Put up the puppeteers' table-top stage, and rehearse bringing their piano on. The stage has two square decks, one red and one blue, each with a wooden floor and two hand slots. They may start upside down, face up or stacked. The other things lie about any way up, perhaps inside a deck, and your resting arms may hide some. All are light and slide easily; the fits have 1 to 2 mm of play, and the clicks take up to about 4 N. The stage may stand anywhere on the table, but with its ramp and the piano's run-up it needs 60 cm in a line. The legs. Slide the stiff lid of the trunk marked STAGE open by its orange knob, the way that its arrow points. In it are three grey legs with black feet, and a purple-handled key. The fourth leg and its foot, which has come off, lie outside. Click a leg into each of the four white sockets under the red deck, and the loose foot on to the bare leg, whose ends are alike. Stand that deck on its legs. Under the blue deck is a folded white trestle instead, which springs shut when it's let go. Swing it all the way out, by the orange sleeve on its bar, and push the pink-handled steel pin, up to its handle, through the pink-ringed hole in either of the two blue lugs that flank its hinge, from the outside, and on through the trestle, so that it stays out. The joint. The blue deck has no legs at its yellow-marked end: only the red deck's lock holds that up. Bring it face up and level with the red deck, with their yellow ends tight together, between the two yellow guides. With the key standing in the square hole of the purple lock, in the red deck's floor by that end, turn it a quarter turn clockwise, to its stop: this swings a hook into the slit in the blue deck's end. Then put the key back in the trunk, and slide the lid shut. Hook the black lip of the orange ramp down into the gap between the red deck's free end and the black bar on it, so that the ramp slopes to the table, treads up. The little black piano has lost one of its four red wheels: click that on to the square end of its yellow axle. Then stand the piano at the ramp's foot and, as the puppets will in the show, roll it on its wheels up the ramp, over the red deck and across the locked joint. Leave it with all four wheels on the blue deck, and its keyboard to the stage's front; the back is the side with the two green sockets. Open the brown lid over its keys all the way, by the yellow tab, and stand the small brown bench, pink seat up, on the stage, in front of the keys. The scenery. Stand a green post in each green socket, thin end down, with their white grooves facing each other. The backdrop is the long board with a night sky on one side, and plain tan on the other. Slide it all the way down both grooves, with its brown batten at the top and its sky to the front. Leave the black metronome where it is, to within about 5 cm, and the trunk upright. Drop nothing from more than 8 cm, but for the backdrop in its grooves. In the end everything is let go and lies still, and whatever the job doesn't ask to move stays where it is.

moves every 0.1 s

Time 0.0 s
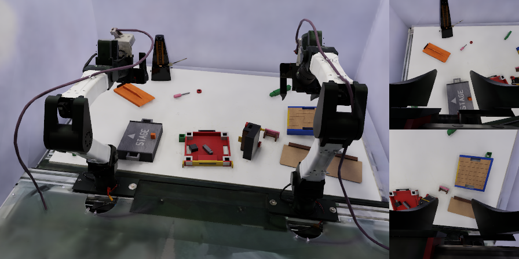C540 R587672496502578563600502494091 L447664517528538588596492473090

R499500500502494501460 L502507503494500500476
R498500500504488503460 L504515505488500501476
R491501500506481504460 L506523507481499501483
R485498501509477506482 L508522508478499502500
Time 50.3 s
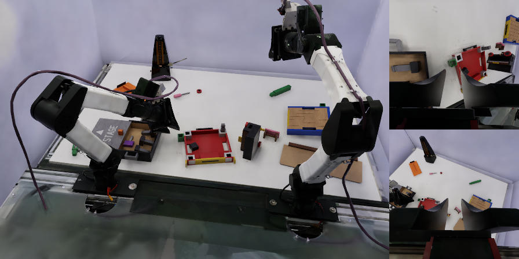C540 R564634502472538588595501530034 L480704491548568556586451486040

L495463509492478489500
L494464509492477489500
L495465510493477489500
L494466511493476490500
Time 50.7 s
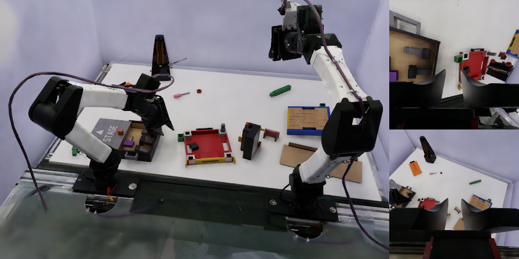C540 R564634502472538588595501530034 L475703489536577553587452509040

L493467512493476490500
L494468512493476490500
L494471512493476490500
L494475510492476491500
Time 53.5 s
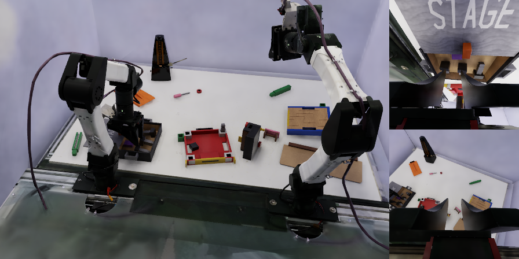C540 R564634502472538588595501530034 L448710481497599490518511598040

L509494520509499494500
L509493520509499494500
L509493519509499494500
L509493519509499494500
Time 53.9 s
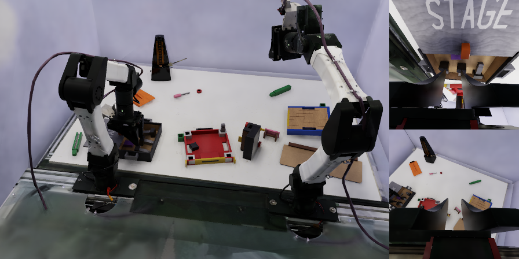C540 R564634502472538588595501530034 L448710482498600491518509598040

L509493518509499494500
L507493515508499495500
L505493511506500497500
L503494507504500498500
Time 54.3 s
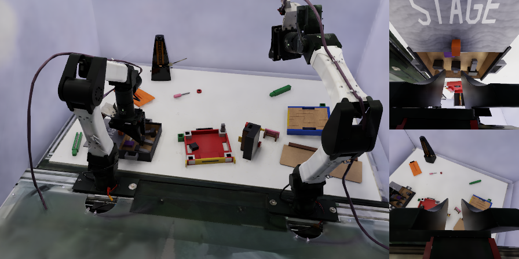C540 R564634502472538588595501530034 L450709485502600496518503598040

L501495504
L500497502
L500497501
hold
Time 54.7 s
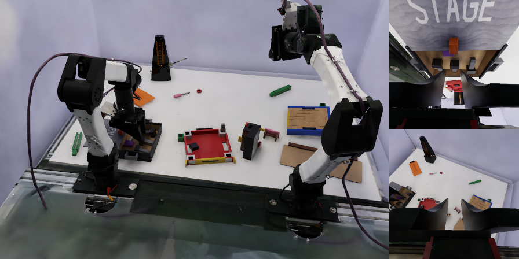C540 R564634502472538588595501530034 L450709485503600498518502598040

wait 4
L501507499
L502511499
L503515499499500499500
L503518498
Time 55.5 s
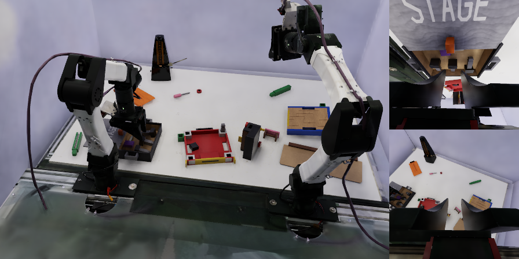C540 R564634502472538588595501530034 L451708487503600500518500598040

L503519496
L502520494497500500500
L502520494497500500500
L501520493497500500500
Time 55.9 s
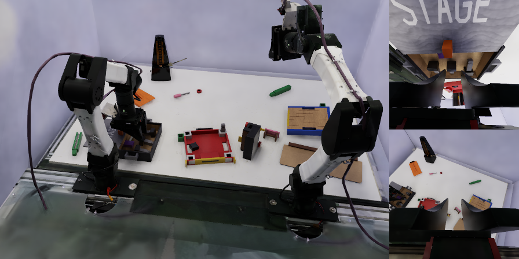C540 R564634502472538588595501530034 L451711487504600501518499598040

L501520493496500500500
L501518493496500500500
L501515492496500500500
L501513492496500500500
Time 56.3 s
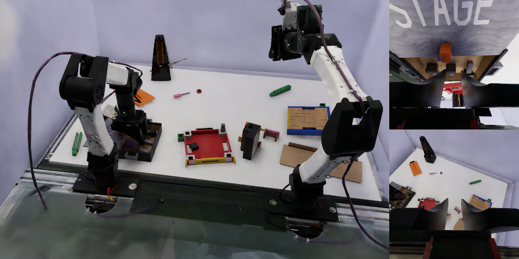C540 R564634502472538588595501530034 L451713488504600501518499598040

L501512492496500501500
L501512491496500501500
L500512491496500501500
L500510492496500501500
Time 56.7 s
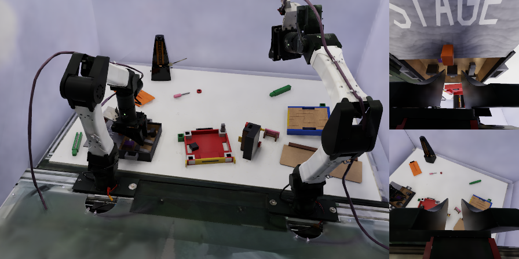C540 R564634502472538588595501530034 L451715486504600498518501598040

L500505496
L500502499
hold
L500500500500499500470
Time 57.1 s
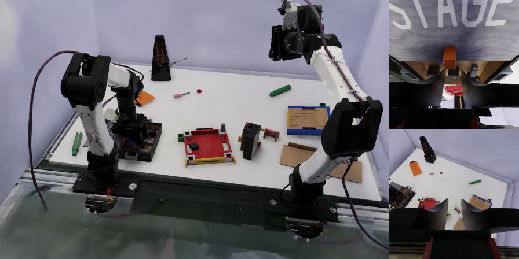C540 R564634502472538588595501530034 L451716486503600497519502598036

L500500499500499500470
L500500499500499500479
L500500499500499500486
L500500499500499500486
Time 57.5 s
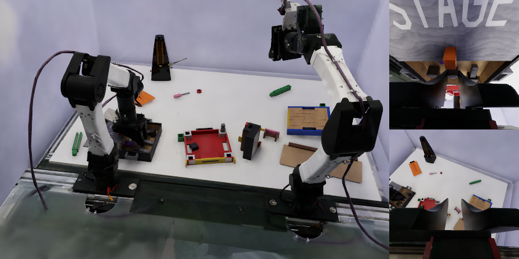C540 R564634502472538588595501530034 L451716486503600497518502598025

L500500499500499500486
hold
hold
hold
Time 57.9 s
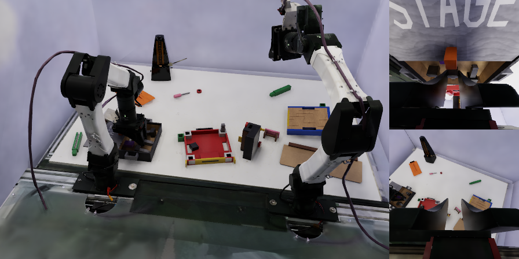C540 R564634502472538588595501530034 L451716486503600497517502599025

hold
L496496501
L493493501
L492488502
L492484503
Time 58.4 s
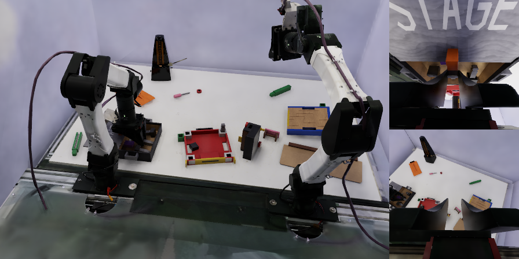C540 R564634502472538588595501530034 L451716486503600497516502599025

L494477503
L496470505502503499490
L498465507505508496490
L498463506507512494490
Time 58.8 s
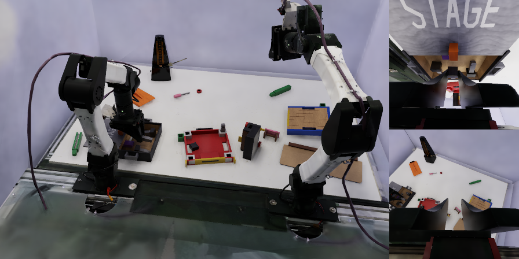C540 R564634502472538588595501530034 L450710486504600498517501598025

L499464504509518491490
L501465503511522489490
L504466504513525488490
L506466505514527488490
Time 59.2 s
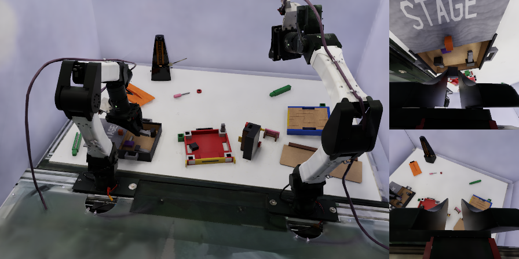C540 R564634502472538588595501530034 L449704485512599505530492595025

L509466507516528488490
L511466509517528488490
L513467509518528489490
L514468511519528489490
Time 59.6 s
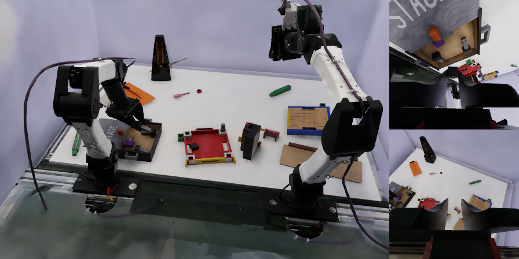C540 R564634502472538588595501530034 L452697485525596512551476583025

L517469512521528489490
L518470513522528489490
L521470516524527489490
L523471518525527490490
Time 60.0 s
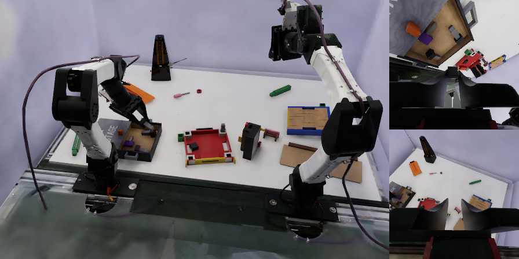C540 R564634502472538588595501530034 L456693485537591516564462566025

L525472519526527490490
L527473519527527490490
L528474520528526490490
L529476520529526490490
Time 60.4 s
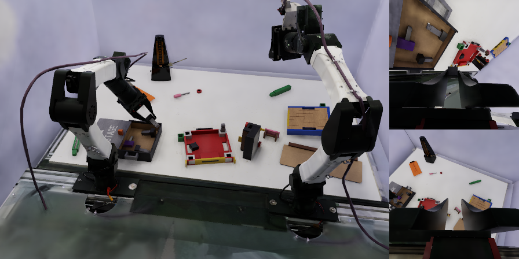C540 R564634502472538588595501530034 L463689487548585522573447544025

L530478519529526490490
L530482518529525491490
L530484517528525491490
L530484517529524491490
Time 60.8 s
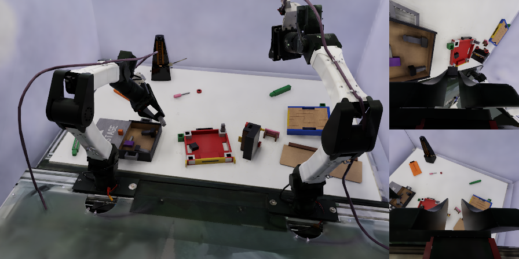C540 R564634502472538588595501530034 L470688489558577526576437517025

L530484518530524491490
L530485518531524491490
L530485518532524491490
L530486518532524491490
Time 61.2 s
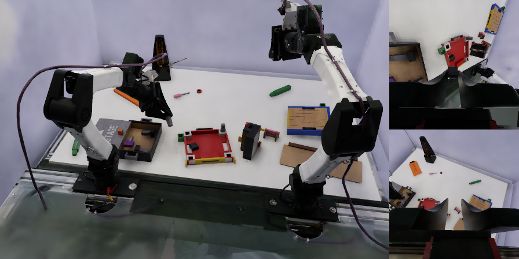C540 R564634502472538588595501530034 L477688490567569528573432493025

L529487518532523491490
L528488518532523492490
L526489518533522492490
L526489517533522492490
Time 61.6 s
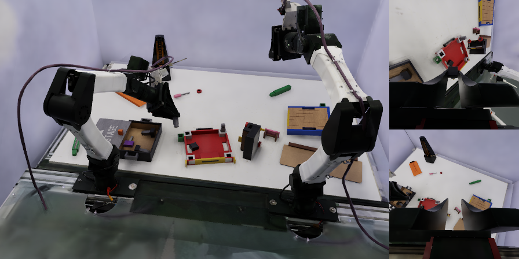C540 R564634502472538588595501530034 L484689492576559528565434463025

L524490517534522491490
L523490516534522491490
L521491515535522491490
L520490514536522491490
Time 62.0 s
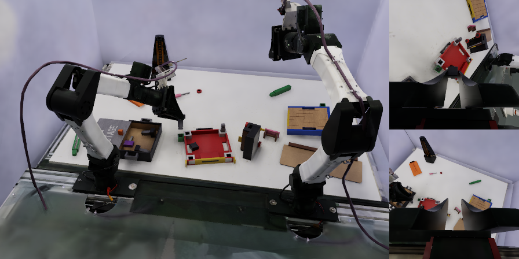C540 R564634502472538588595501530034 L488692493583550526554441440025

L519490513537522491490
L517490513537521491490
L515491512537521491490
L513492512537520491490
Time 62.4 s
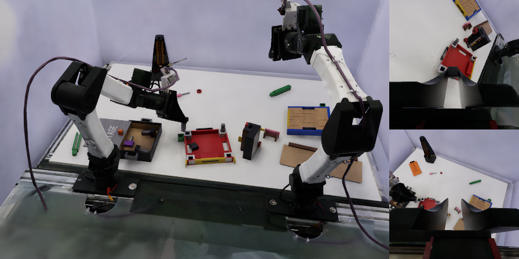C540 R564634502472538588595501530034 L491695494588541522542453422025

L511493511538520490490
L510494510538520490490
L508494510539519490490
L507492511539518490490
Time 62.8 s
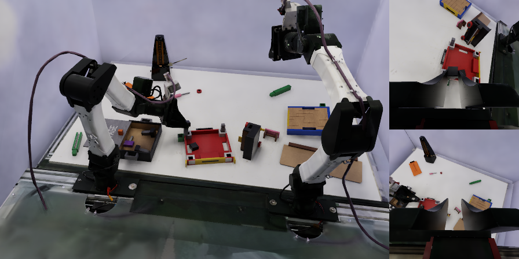C540 R564634502472538588595501530034 L493700493594531515524473407025

L505488511533514491490
L504487511526510492490
L503488510521507494490
L502493509516505495490
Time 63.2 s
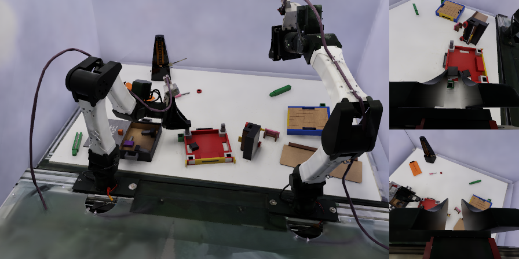C540 R564634502472538588595501530034 L494700494596525512515488402025

L501497508513504496490
L501498509512504496490
L501497509512504496490
L501495509511503496490
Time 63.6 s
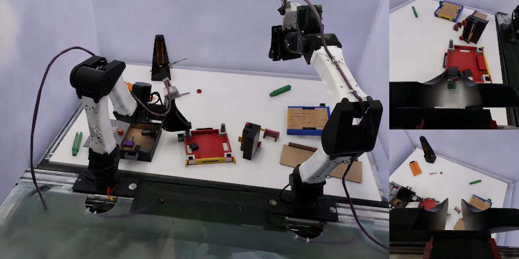C540 R564634502472538588595501530034 L494702494597523510513491401025

L500495508510502497490
L499495507509501498490
L499495508508501498490
L499494508507501499490
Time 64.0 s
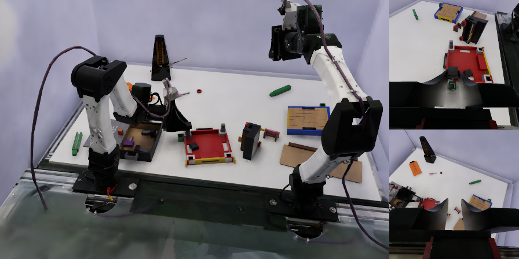C540 R564634502472538588595501530034 L494702494597522510512493401025

L499495508507501499490
L500495507506501499490
L501495505505501499490
L502494504504501499490
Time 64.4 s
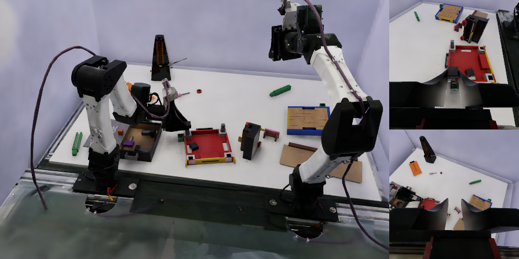C540 R564634502472538588595501530034 L494702495597521511512497401025

L502495504503501499490
L502495504
L501495503
L501497502
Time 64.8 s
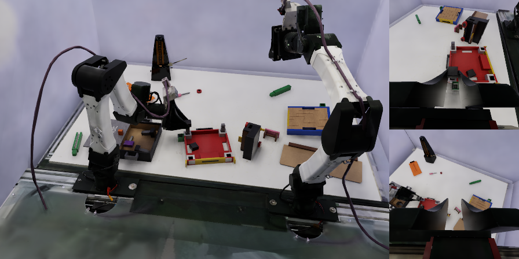C540 R564634502472538588595501530034 L494701496597520511511499401025

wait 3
L499499502
L499499503500498501490
L499500503
L499501501
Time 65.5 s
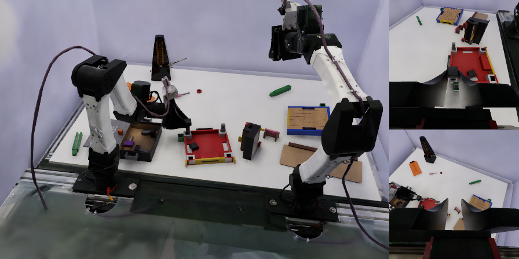C540 R564634502472538588595501530034 L494701497597520511511500401025

L499501501
L499501501
L499501501
L499501501
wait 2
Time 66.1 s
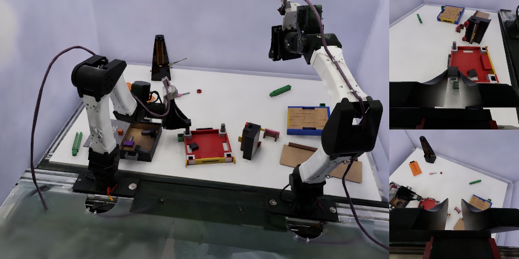C540 R564634502472538588595501530034 L494701497597521512512499401025

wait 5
L500502499
L500503498
L500504499
L500505499
L500506499
L500507499
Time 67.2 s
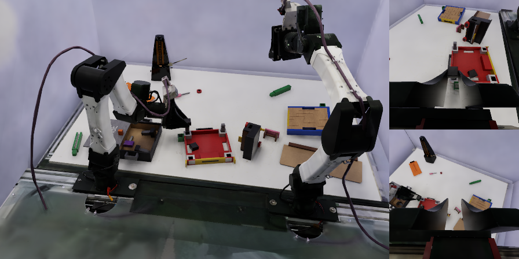C540 R564634502472538588595501530034 L494701497597521513513500401025

L500509499
L499511498
L499510498
L499509498
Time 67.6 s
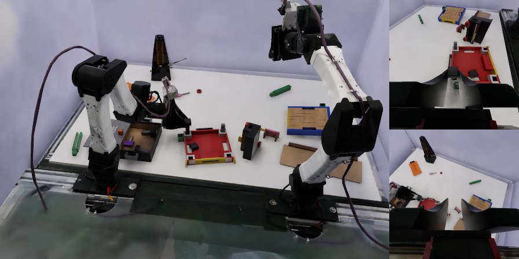C540 R564634502472538588595501530034 L494701498597521513513501401025

L499508497
L499508497
L499509497
L499508497
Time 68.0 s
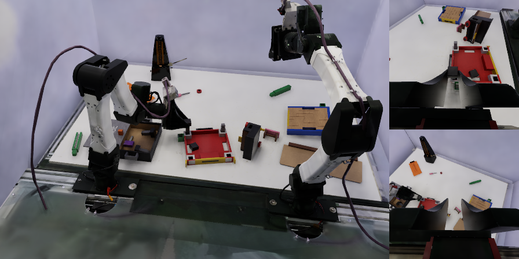C540 R564634502472538588595501530034 L494702498597521513513501401025

L499506496
L499504497
L499504497
L499504498
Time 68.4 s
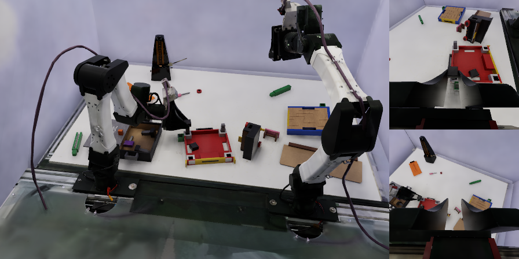C540 R564634502472538588595501530034 L494702497597520513513502401025

L499504498
L499504498
L499503498
L500503498
L500503498
L499503498
L499503498
L499503498
L500503498
L500499499499501500490
L500496499
L500494497
L501493496498501501490
L501493496
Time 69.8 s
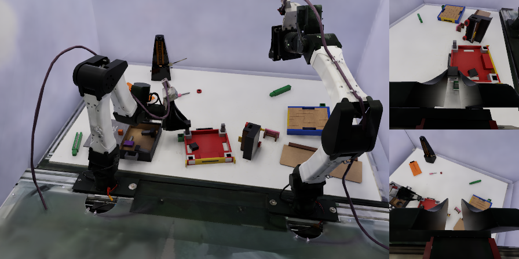C540 R564634502472538588595501530034 L494702497597521513513500401025

L501493498
L502489501503501499490
L503486503505502498490
L504484504506502497490
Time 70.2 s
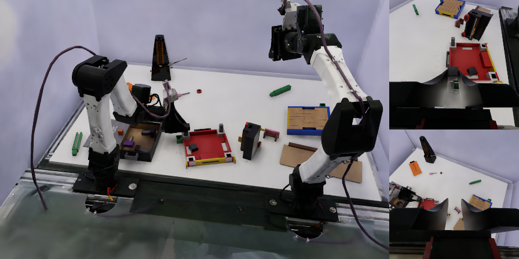C540 R564634502472538588595501530034 L493705495596525512513494401025

L504483504507502497490
L504484505507502497490
L504487505506502497490
L504491504505501498490
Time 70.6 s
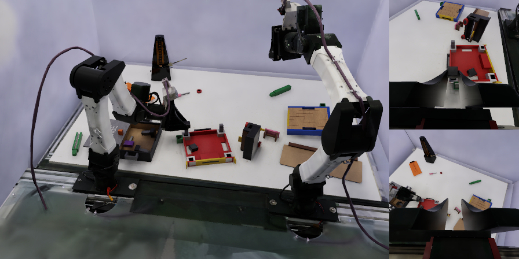C540 R564634502472538588595501530034 L493702495597523512513497401025

L503494504504501498490
L502496503503500499490
L501497503
L501499502
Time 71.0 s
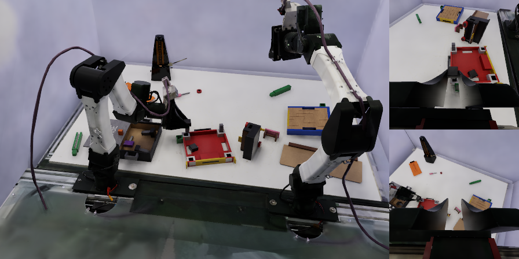C540 R564634502472538588595501530034 L494701496597521511512499401025

hold
hold
hold
L499502501
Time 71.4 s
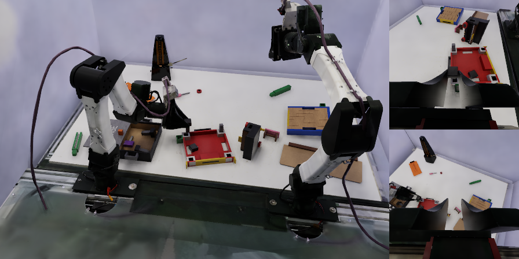C540 R564634502472538588595501530034 L494700496597521511512500401025

L499502501
L499502501
L499502501
L499502501
L499502501
L497502499499498500490
L495502496499496500490
L495502495499495500490
L495502494498496500490
L496500494498497500490
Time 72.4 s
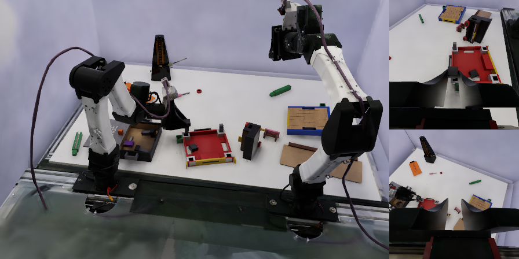C540 R564634502472538588595501530034 L493701496597521515515501401025

L497499495
L498500494
L498502494
L498502494
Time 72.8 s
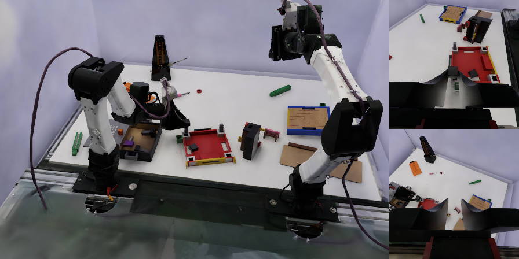C540 R564634502472538588595501530034 L493701496596522516516501401025

L499501496
hold
hold
hold
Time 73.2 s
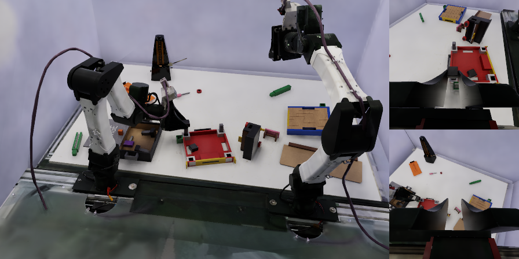C540 R564634502472538588595501530034 L493701495596522516516499401025

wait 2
L500503500
L500505499
L500506499
L500508499
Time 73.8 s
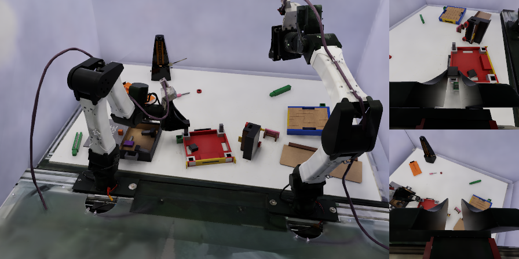C540 R564634502472538588595501530034 L493700495597521516516501401025

L500509500
L500511500
L499512500
L499512500
